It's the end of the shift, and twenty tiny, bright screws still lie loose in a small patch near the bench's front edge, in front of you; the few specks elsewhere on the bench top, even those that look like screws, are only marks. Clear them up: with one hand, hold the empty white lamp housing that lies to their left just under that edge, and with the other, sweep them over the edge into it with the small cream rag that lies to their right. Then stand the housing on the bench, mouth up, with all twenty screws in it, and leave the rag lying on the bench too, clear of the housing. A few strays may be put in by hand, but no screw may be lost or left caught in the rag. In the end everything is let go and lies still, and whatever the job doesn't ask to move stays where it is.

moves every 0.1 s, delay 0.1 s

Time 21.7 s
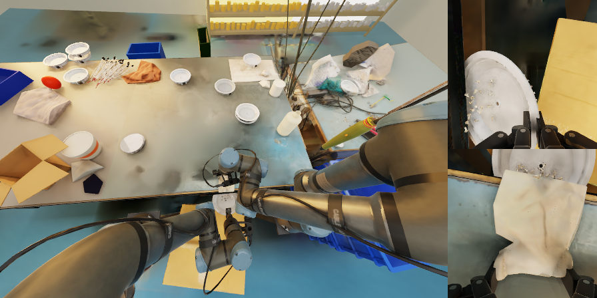C566 R512689291500600500404500473075 L518706239495593537514537408009

R502500485
R502500486
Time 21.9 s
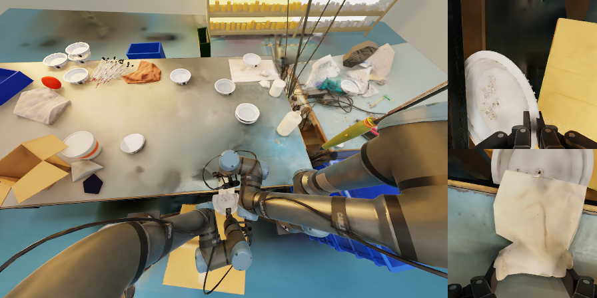C566 R513689288500600500404500473075 L518706239495593537514537408009

R501500486
R501500491500502500507
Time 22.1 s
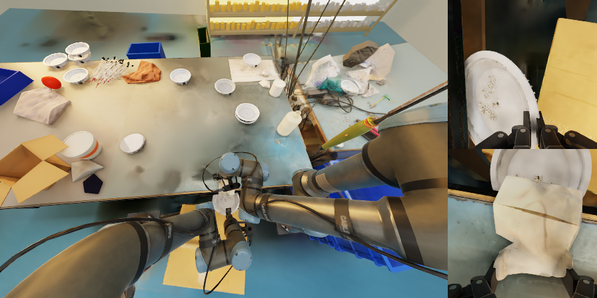C566 R513689286500600500404500473075 L518706239495593537514537408009

R499500496500505500507
R499500500500505500507
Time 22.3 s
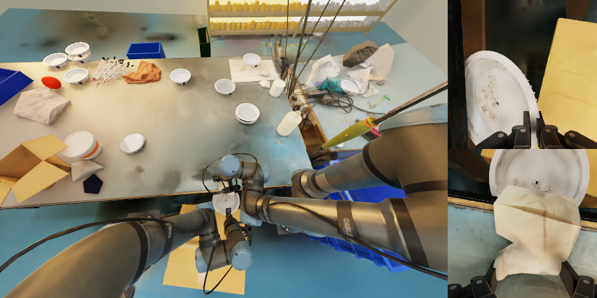C566 R513689285500600500403500476082 L518706239495593537514537408009

hold
R500500500500500500494
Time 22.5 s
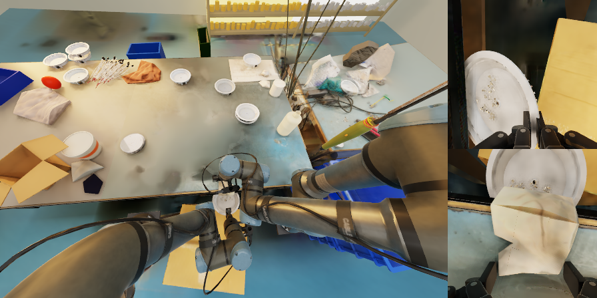C566 R513689285500600500402500478082 L518706239495593537514537408009

R500500500500500500494
R500499500500500500487
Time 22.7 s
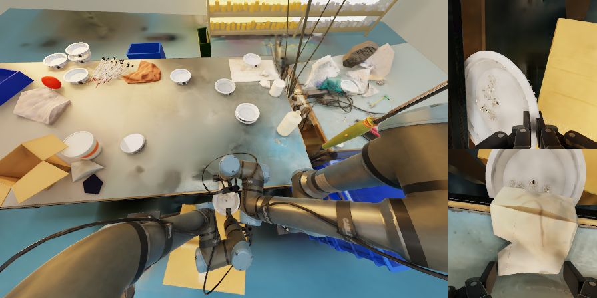C566 R513689285500600500402500478077 L518706239495593537514537408009

R500499500500500500493
R500497500500500500494
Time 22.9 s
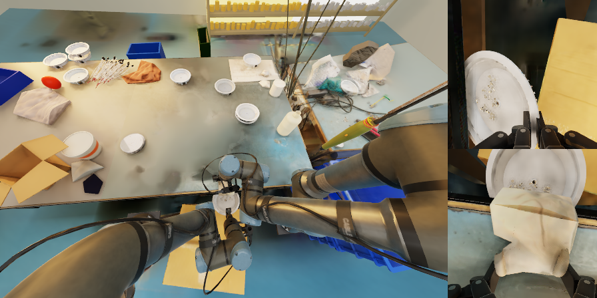C566 R513689285500600500402500478073 L518706239495593537514537408009

R500495500
R500491500
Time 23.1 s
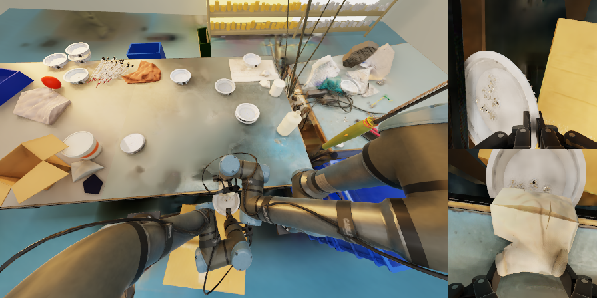C566 R513688285500600500402500478073 L518706239495593537514537408009

R500489501
R499488504
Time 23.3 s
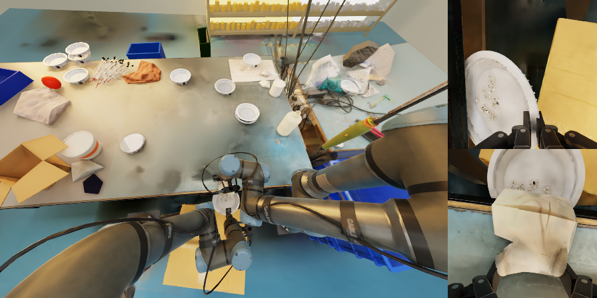C566 R513687285500600500402500478073 L518706239495593537514537408009

R499488507
R498492511
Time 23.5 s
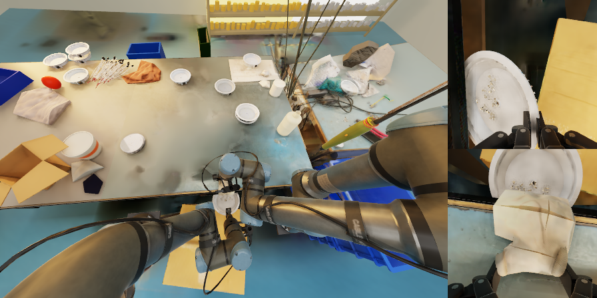C566 R513685286500600500402500478073 L518706239495593537514537408009

R499496513
R499499515
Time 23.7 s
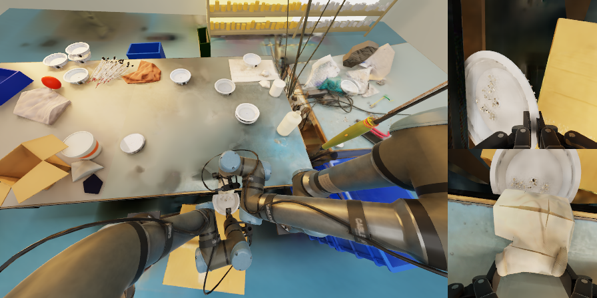C566 R512684288500600500402500478073 L518706239495593537514537408009

R499500515
R498500516
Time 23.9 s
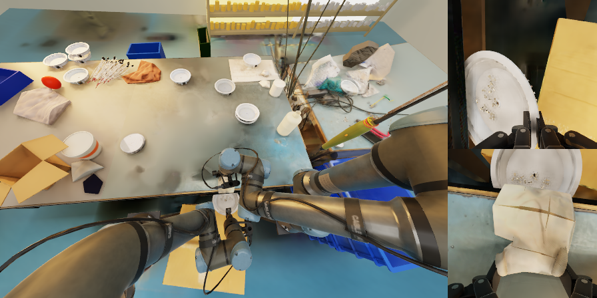C566 R512684291500600500402500478073 L518706239495593537514537408009

R499500515
R499500515
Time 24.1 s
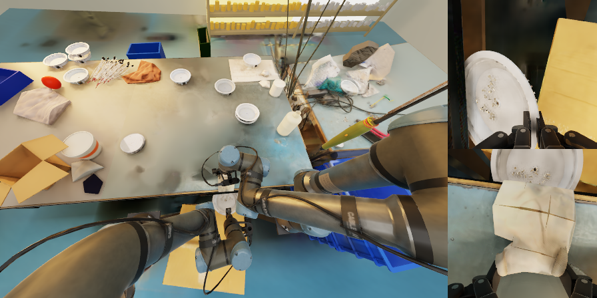C566 R512684294500600500402500478073 L518706239495593537514537408009

R499500515
R499500516
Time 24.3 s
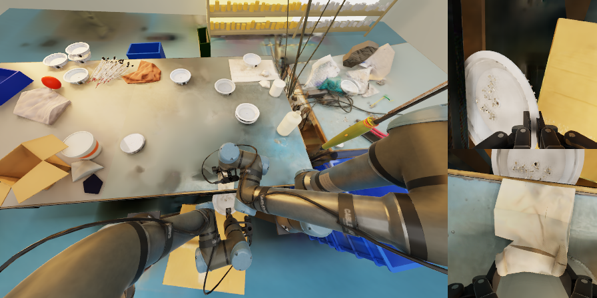C566 R512684296500600500402500478073 L518706239495593537514537408009

R499500515
R500499510500500500515
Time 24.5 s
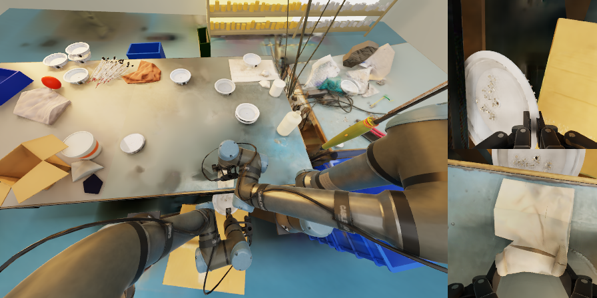C566 R512684299500600500402500478073 L518706239495593537514537408009

R500498505500500500515
R500493502500500500515
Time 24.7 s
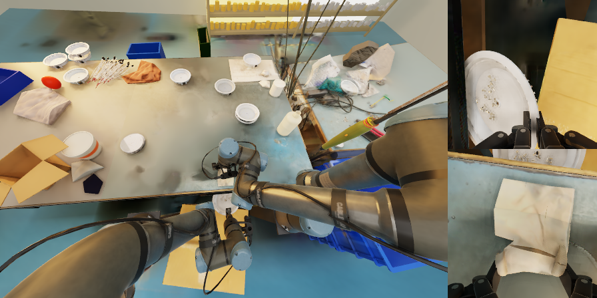C566 R512684300500600500402500478084 L518706239495593537514537408009

R499489501
R501476502
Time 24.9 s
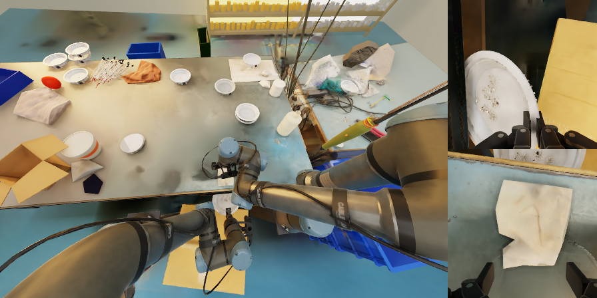C566 R511682300500600500402500478087 L518706239495593537514537408009

R504467503
R511452507
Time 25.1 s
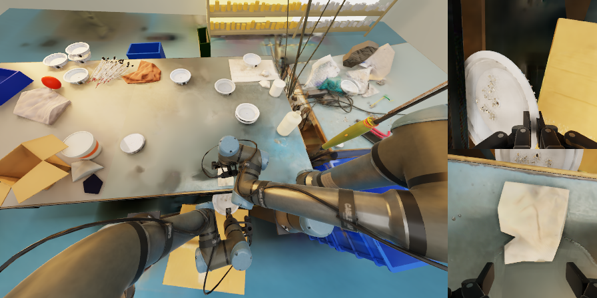C566 R512676301500600500402500478087 L518706239495593537514537408009

R517446509
R526441512
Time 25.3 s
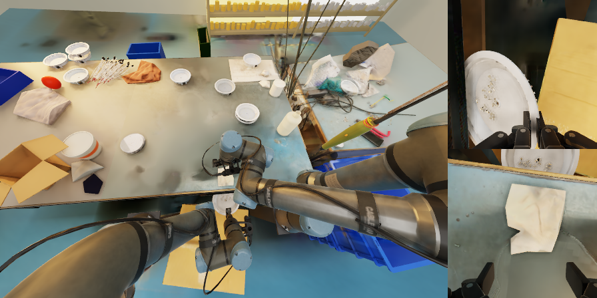C566 R515667302500600500402500478087 L518706239495593537514537408009

R531443513
R533448513
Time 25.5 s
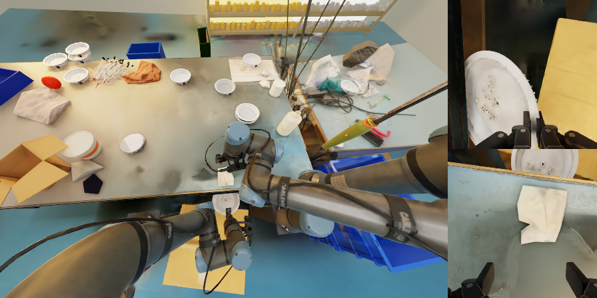C566 R520657304500600500402500478087 L518706239495593537514537408009

R531452511
R519471506
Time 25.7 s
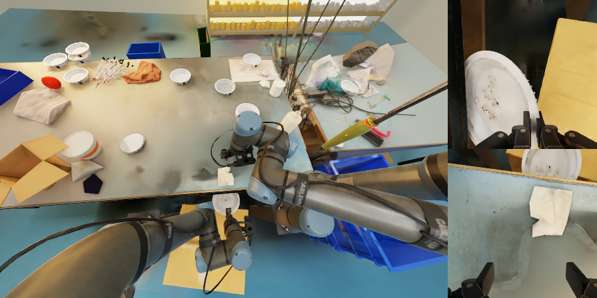C566 R526648306500600500402500478087 L518706239495593537514537408009

R509487503
hold
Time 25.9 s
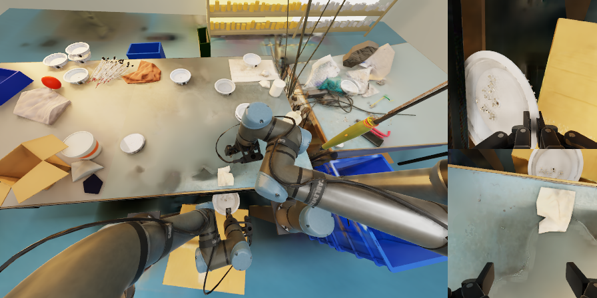C566 R528645307500600500402500478087 L518706239495593537514537408009

hold
L501500494
L501500488
L502499483
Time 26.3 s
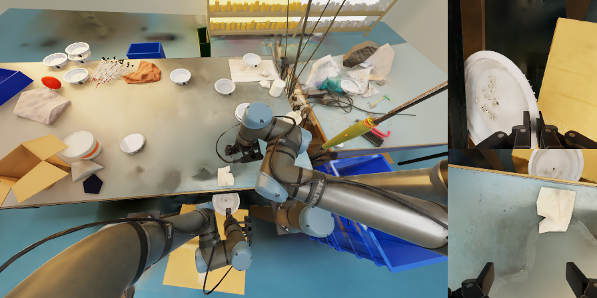C566 R528645307500600500402500478087 L518706237495593537514537408009

L502499488
L502499489
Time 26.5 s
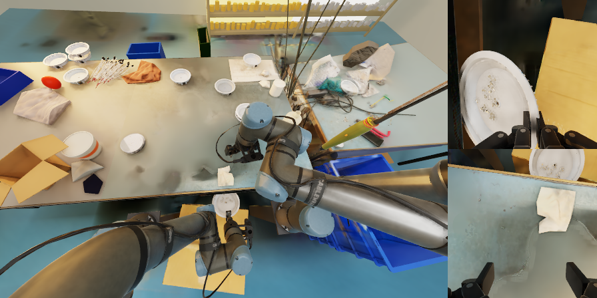C566 R528645307500600500402500478087 L518707235494593537513537408009

L502499487
L502499483
